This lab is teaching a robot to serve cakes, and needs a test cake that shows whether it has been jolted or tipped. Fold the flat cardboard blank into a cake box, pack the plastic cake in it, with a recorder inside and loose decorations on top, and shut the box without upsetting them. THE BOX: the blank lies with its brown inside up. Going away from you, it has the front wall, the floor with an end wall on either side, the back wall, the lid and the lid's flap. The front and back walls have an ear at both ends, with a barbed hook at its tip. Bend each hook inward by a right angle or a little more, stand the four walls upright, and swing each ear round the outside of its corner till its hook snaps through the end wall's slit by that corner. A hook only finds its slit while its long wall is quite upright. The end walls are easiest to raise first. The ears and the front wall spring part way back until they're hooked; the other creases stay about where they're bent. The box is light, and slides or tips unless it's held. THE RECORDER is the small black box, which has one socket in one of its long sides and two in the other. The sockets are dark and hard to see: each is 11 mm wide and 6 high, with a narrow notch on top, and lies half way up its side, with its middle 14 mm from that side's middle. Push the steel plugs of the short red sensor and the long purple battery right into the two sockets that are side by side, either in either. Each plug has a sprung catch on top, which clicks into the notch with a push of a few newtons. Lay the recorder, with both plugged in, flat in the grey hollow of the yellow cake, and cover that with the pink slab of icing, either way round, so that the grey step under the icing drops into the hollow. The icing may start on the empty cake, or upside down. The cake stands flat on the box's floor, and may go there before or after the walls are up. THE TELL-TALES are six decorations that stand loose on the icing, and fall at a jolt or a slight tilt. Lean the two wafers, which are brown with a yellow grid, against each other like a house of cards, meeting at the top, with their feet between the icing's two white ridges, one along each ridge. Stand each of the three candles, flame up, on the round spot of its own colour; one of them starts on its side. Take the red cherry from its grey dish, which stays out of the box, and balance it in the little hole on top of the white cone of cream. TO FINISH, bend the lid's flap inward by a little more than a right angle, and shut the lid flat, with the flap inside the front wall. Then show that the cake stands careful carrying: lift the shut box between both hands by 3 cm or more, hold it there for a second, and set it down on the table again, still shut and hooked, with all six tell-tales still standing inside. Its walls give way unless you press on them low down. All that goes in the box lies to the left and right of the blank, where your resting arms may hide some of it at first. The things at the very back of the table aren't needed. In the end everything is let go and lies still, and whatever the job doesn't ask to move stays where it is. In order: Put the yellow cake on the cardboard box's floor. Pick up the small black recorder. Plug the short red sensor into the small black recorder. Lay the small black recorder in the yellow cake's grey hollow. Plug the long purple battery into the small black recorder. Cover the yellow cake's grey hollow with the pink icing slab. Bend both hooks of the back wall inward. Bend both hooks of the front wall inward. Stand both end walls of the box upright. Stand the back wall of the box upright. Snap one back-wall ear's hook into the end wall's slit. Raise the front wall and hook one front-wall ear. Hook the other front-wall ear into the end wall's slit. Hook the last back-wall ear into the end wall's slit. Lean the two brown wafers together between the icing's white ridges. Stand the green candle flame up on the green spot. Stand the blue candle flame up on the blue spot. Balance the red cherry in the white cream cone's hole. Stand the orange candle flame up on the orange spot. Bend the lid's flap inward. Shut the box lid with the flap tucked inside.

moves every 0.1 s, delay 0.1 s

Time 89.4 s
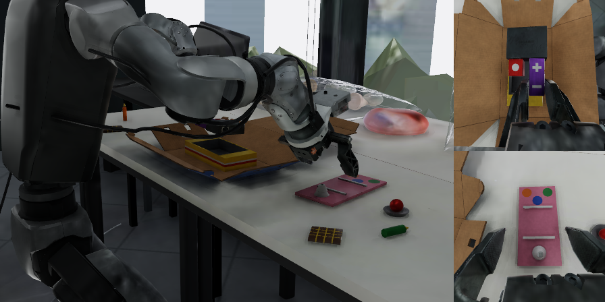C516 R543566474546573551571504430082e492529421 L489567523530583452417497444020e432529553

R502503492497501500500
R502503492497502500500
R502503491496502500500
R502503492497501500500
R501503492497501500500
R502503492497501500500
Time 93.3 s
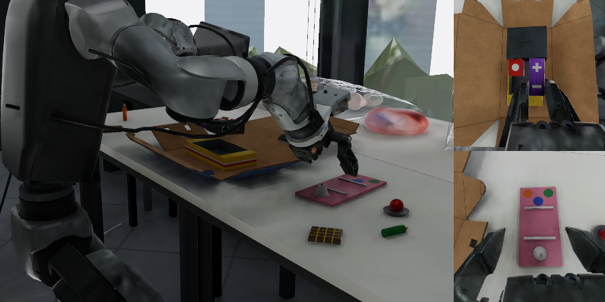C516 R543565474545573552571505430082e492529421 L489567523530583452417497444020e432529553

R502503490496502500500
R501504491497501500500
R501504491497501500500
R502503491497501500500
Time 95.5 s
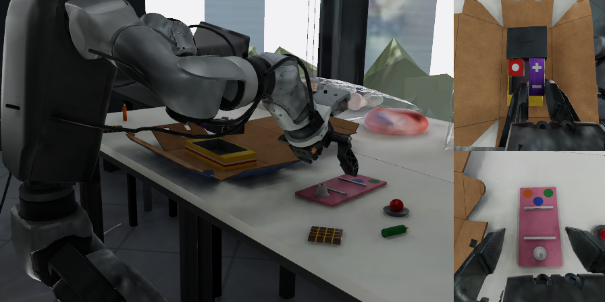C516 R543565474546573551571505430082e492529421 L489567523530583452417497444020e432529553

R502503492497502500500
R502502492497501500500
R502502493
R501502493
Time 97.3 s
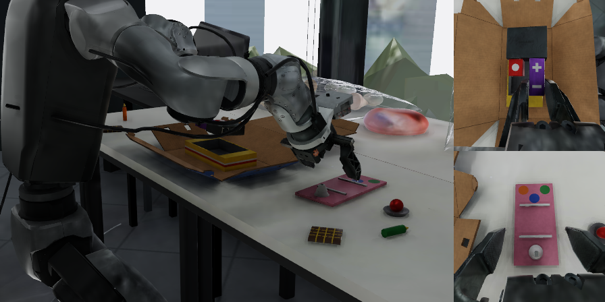C516 R544567474546574549571503430082e492529422 L490569523530582452417497444020e432530553

R508515505 L503517503
R506513505 L502516502
R506511505 L501516502
R505509504 L501513502
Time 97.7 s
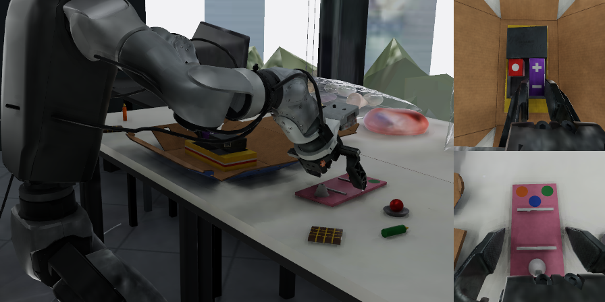C516 R547572476546574549571503429082e494532426 L491575523530582452417497444020e432533552

R504507504 L501510501
R502504503 L501509501
R501502502 L500509500
R500500503 L500509501
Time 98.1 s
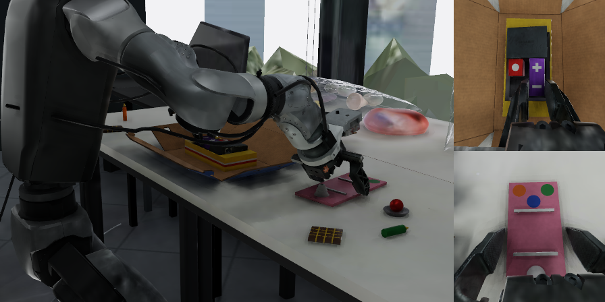C516 R548574476546575548570502429082e495533428 L491578523530582452417497444020e432534551

R500500503 L500509500
R499500503 L500506500
R499500503 L499504500
R499500503
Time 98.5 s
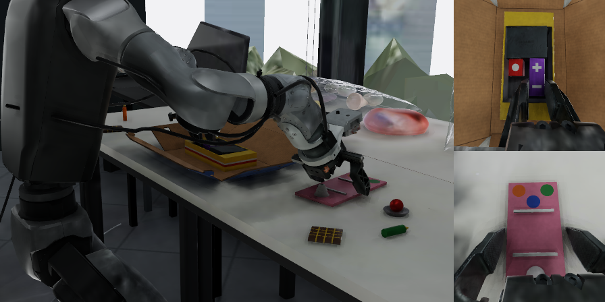C516 R549574476546575548570502429082e495533428 L491580523530582452418497444020e432535551

R499500503
R499500503
R499500503
R499500502
hold
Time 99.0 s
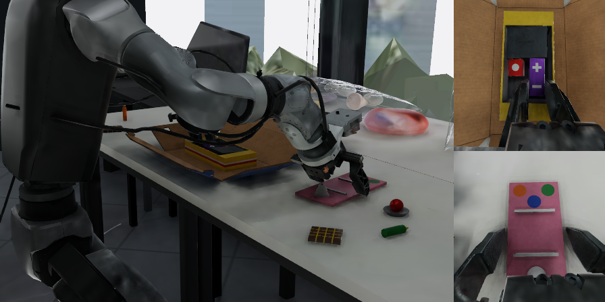C516 R548574477546575548570503429082e495533428 L491580523530583452417498444020e432535551

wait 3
R500500501501500499481
R500500501501500500481
R500500500500500500489
R499501499500500500491
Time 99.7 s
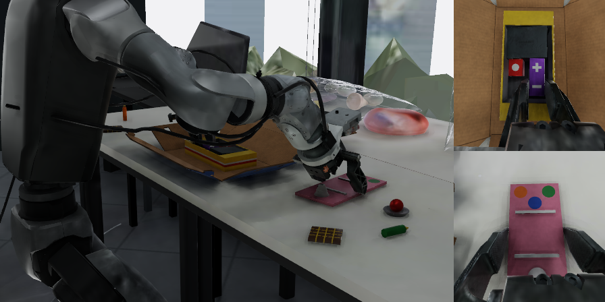C516 R548574477546574549571503429074e495534428 L491581523530583452417498444020e432535551

R499501500500500500491
R500501500500500500491
L500500500500500501507
hold
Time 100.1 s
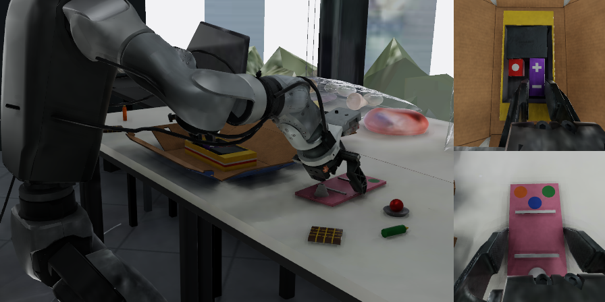C516 R548574477546574549571503430074e495534428 L491581523530583452417498444020e432535551

L501500500500500501514
hold
L500499500500500500496
L500500499500500500490
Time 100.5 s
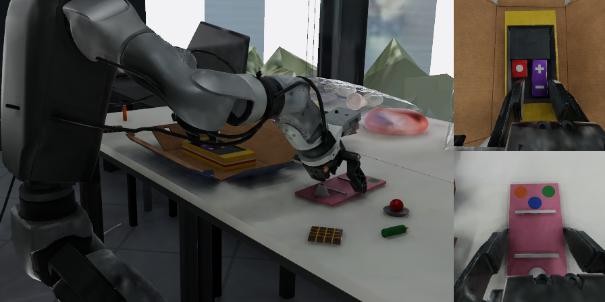C516 R548574477546574549571503430074e495534428 L491581524530583452417497444030e432535551

L500500499500500500494
hold
hold
hold
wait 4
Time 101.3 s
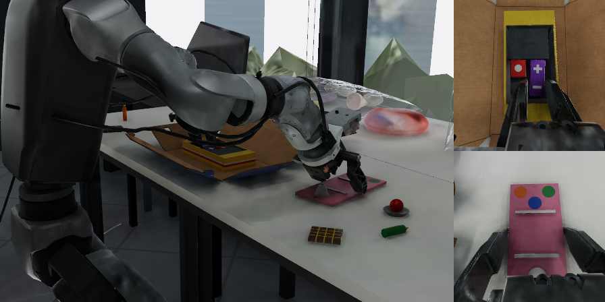C516 R548574477546574549571503430074e495534428 L491581524529583452417497444022e432535551

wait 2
R499490499 L500490500
R498480500500498500490 L500481500
R495468503500491500490 L501476505499497499500
R496459506501484499490 L501477509497493498500
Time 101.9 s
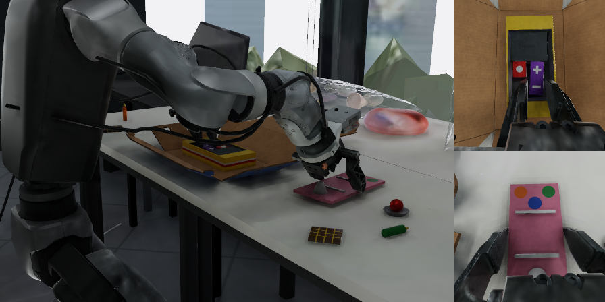C516 R548572476544575549572502431074e495532427 L491577524530583453417498444022e432534551

R491458510502479499490 L502482521495488495495
R486463511501477499490 L503485530494484493495
R480471513500478499490 L505486538494482491492
R479474515500479498490 L507485540494482491494
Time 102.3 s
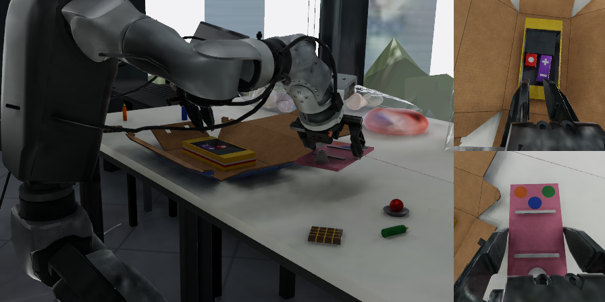C516 R545559479532575559586503449074e497524425 L491572532540580455427499432017e427532553

R483481512501484498490 L506488531495486493500
R483484512501484498490 L505489532496487493495
R480485514501483498490 L504490537496486493500
R482486514501485498490 L504492535496487494500
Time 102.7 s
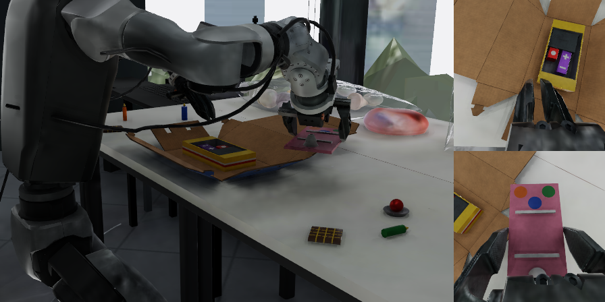C516 R538554483519574564595504468074e497520424 L493569543554574460440500420008e422532554

R480488516501484498490 L504494537495486493500
R476490518501482497490 L504496540495485492500
R479491516501485497490 L503497535496487493500
R476495518501483498490 L504500535496486493493
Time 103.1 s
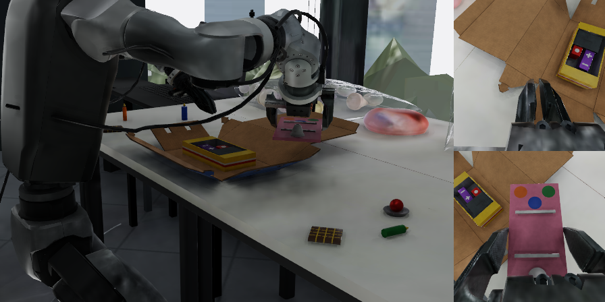C516 R530552488506574567599504487074e498519425 L494569556565568466454500411007e420533553

R472497522501481498490 L503505537495484492493
R477498518501485498490 L502505530495487494500
R477501518501485498490 L501509527496487494500
R474503521501482499490 L502514526496486493500
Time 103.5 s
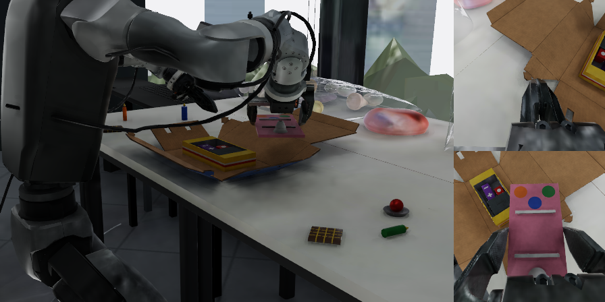C516 R521552494494574567600503505074e499520427 L495571566574562475469499405000e421535552

R478501519502484499490 L502512522497488494500
R478505518501484498490 L500505514498493497500
R475509521501483498490 L499500507
R479506519502485498490 L499498503
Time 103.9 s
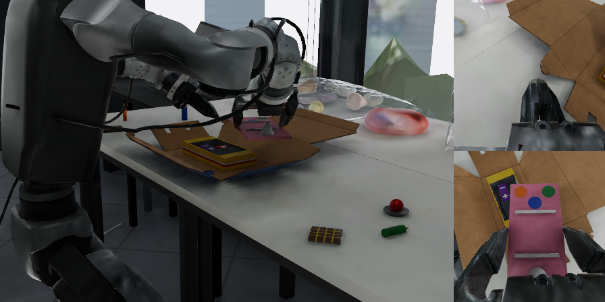C516 R513555501481574565597504524074e501523431 L495575571579558481480497402000e422538551

R483508516501486498490 L500497502
R485509516501486498490 L500497501
R484509518502485499490 L500497501
R491506511501490499490 L500497501
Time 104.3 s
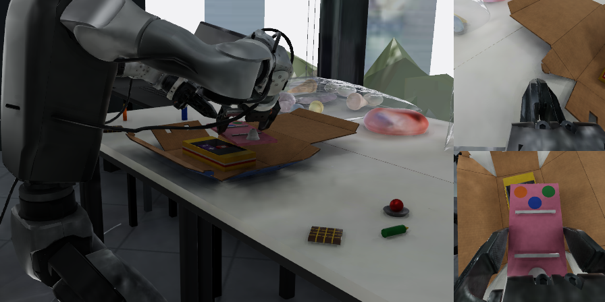C516 R506559507470573561591503541074e502526437 L495575572579558482480496402000e422538551

R494504509501492499490 L500497501
R494503509501493498490 L500497501
R494503510502493498490 L500497501
R496502508502493499490 L500497501
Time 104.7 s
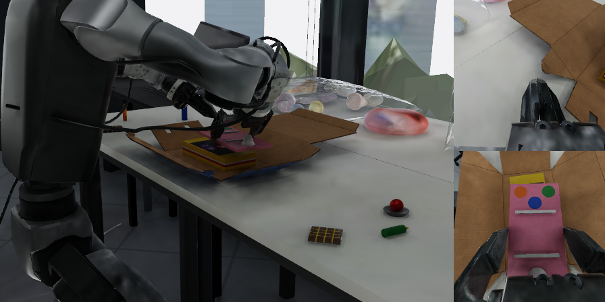C516 R503562510464574557587503550074e503528441 L495575572579558482480496402000e422538551

R497501508502494499490 L500497501
R497501508502494499490 L500498501
R496501507501495499490
R496500507501495499490
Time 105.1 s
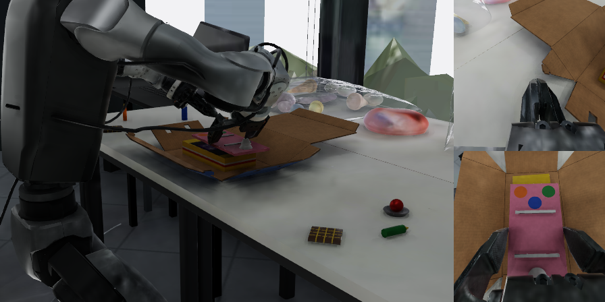C516 R501564512461573555584503555074e503530443 L495575572580557482480496402000e421537551

R498498505502496499490
R499497504502497499490
R500495504
R499496503
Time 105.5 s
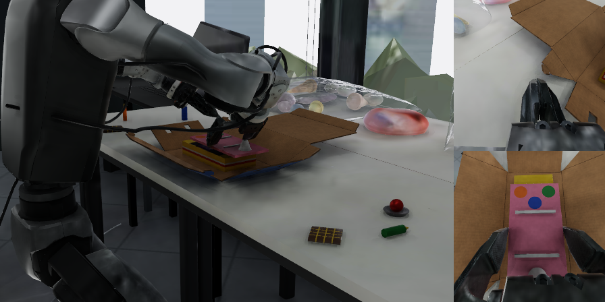C516 R500565512459574554582503557074e503530445 L495575572580557482480497402000e421537551

R500495503
R500495503
R500495503
R500495503
R500495503
R500495503
R500496503
R500497502
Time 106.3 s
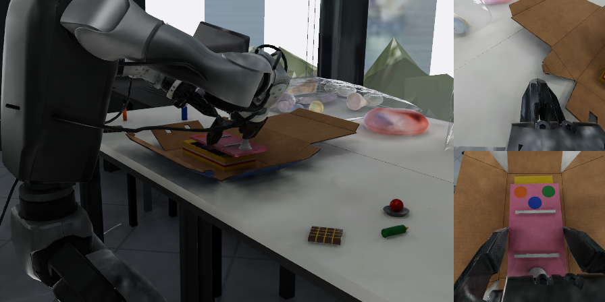C516 R500565513459574554581502558074e503530445 L495575572580557482480497402000e421537551

R500498501
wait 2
R495500507
R492502512
R490503514
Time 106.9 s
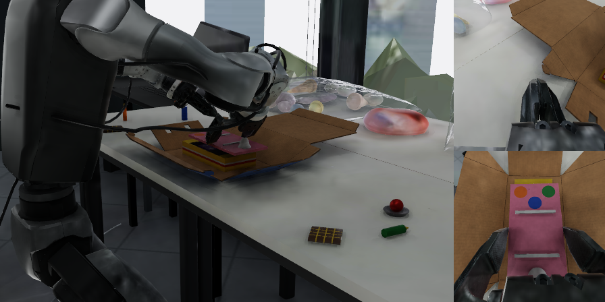C516 R500564514459573554581502559074e503530446 L495575572580557482480497402000e421537551

R494503508
R496503506
R495504506
R495504507
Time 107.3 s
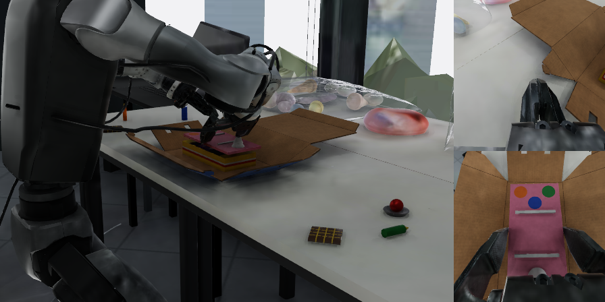C516 R497565518458573554581502559074e503531449 L495575572580557482480497402000e421537551

R496504506499501500490
R498503503
R499505501
R500507500
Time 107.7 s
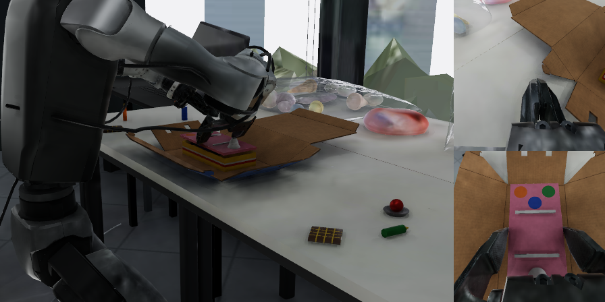C516 R495566520459573554581502559074e503532451 L495575572580557482480497402000e421537551

R500507500
R499505500
R499503500
R499502500
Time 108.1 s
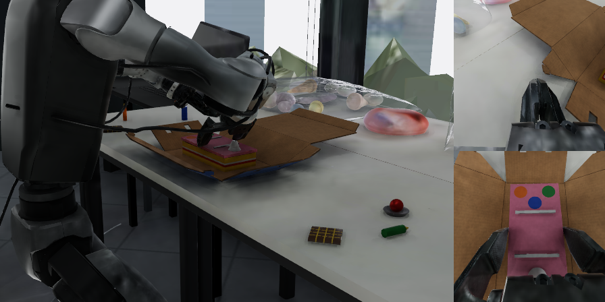C516 R496567520459573554581502558074e503533451 L495575572580557482480497402000e421537551

R499502499
R499502499
R499502499
R499502499
R499502499
R499502499
R499502499
R499502499
R499502499
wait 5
R498501499
R498501499
hold
hold
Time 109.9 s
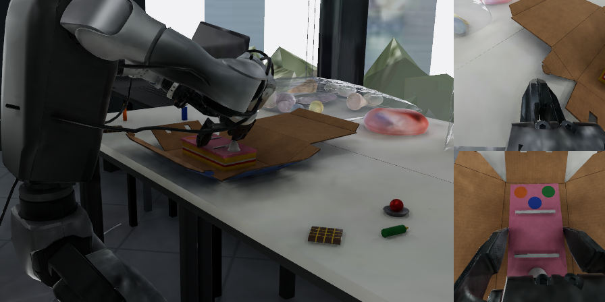C516 R495568520459573555581502558074e503533451 L495575572580557482480497402000e421537551

hold
R500501499499500500514
R500501499499500500513
R500500500500500500510
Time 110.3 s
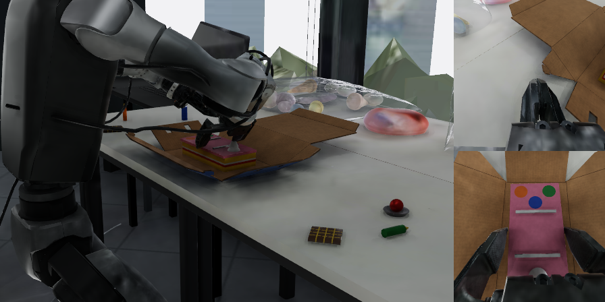C516 R495568520459574554581503558080e503533451 L495575572580557482480497402000e421537551

R501498501
R501498501
R501497502
R501497502
R501497502
R501497502
R501497502
R501497502
R501497502
R501498501
R501498501
R501498501
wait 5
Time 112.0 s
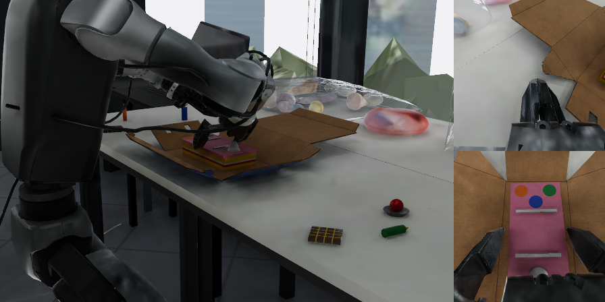C516 R495568520459574554581502558085e503533451 L495575572580557482480497402000e421537551

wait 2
R501491500
R501482500
R504476497501503501500
R507475495501506501500
R517476490503511502482
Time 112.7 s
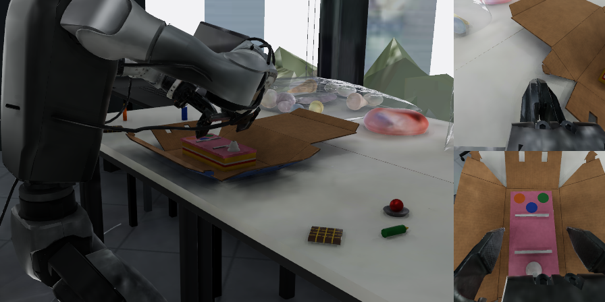C516 R497562519461573556582501557085e504530450 L495575572580557482480497402000e421537551

R525477487504514502482
R520485489504512502490
R521490489504511502479
R527492486504512502480
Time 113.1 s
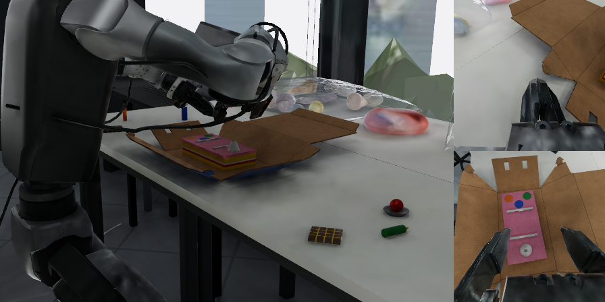C516 R504555515469570564590500544064e504527444 L495575572580557482480497402000e421537551

R530492485504512502489
R532496484505512502479
R535499483505512502479
R536500482504512502489
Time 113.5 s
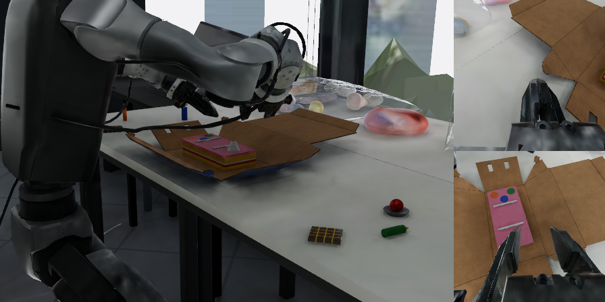C516 R515553510477567571595499531035e503527438 L495575572580557482480497402000e421537551

R536502482505513502480
R537506481505514502481
R536508481504513502490
R535510482504513501491
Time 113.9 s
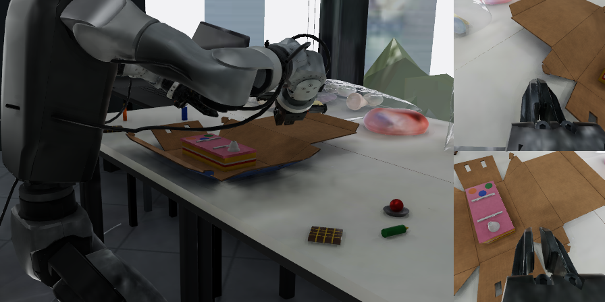C516 R527554504487562577599500517009e501528435 L495575572580557482480497402000e421537551

R532514483504512501492
R527515485504511501500
R522511488503509501500
R516511490502508501500
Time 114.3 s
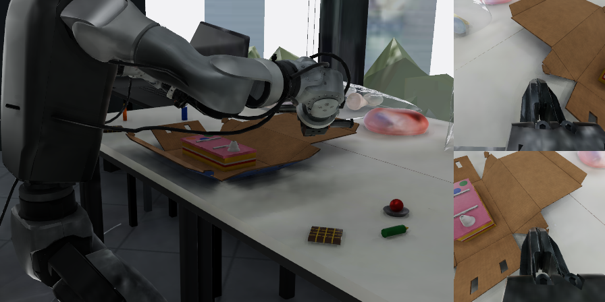C516 R537558499497558581600500503000e500530435 L495575572580557482480497402000e421537551

R512512492501507501500
R509512493501506501500
R508511494501505501500
R507510494501505501500
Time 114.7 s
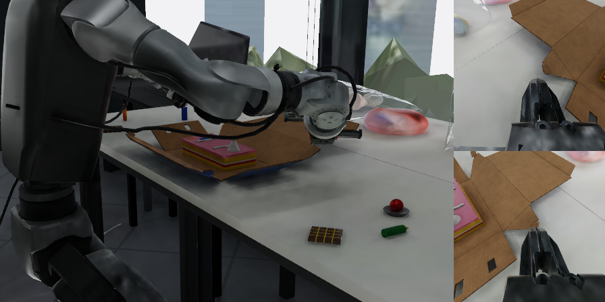C516 R540561497502556583600501497000e500532436 L495575572580557482480497402000e421537551

R506509494500505501500
R506509494500504501500
R505509495500504501500
R504508495500503501500
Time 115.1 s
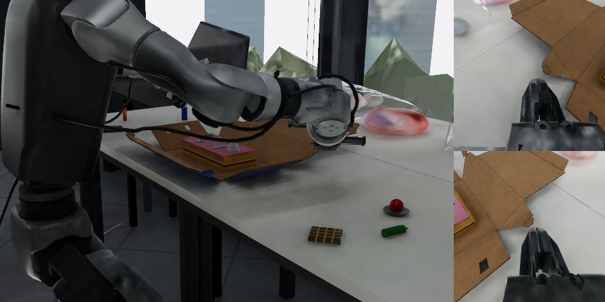C516 R543563496506555583600501492000e500533436 L495575572580557482480497402000e421537551

R502505496
R500505497
R499504497
R499504498
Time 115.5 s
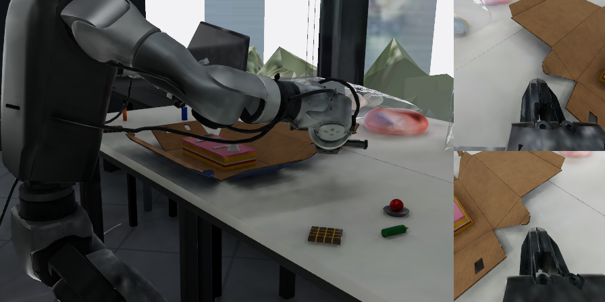C516 R543564495508555583600501490000e499534437 L495575572580557482480497402000e421537551

R499504498
R499504498
R499503498
R499504497
R499503498
R500502498
R500502498
R500502498
R500502499
R499502499
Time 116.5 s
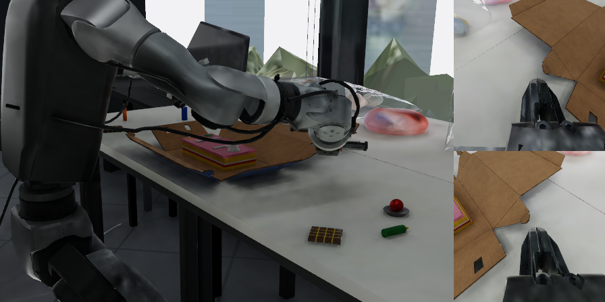C516 R544565495508555583599502490000e499534437 L495575572580557482480497402000e421537551

hold
hold
hold
hold
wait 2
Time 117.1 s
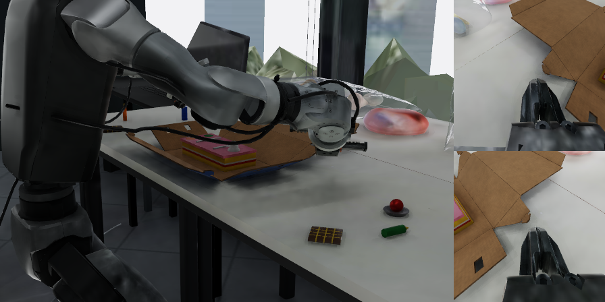C516 R543565495508555583599502490000e499534437 L495575572580557482480497402000e422537551

hold
R499503503 L504502497
R498505507 L508505493
R496504511 L509505490
R494502513 L508505488500500500500
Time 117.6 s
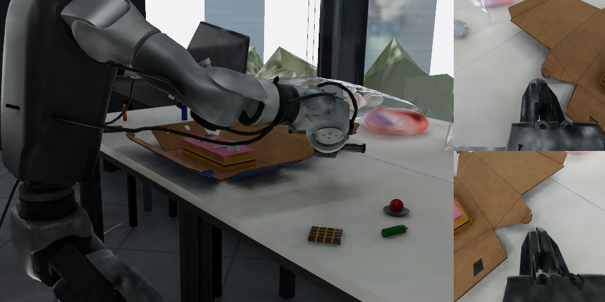C516 R543566496508555583599502489000e499534437 L497575571581556482480496402000e422538551

R493498512 L506500488
R492495510 L504499487
R491494509 L502498486
R493494507 L502498488
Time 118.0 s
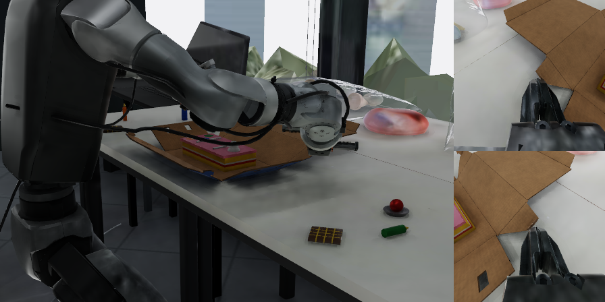C516 R540566499508555583599502490000e499535437 L499574568581556483480498402000e422539550

R495495506 L502498491
R495496507 L503499491
R497497505 L502501494
R499498503 L501502496
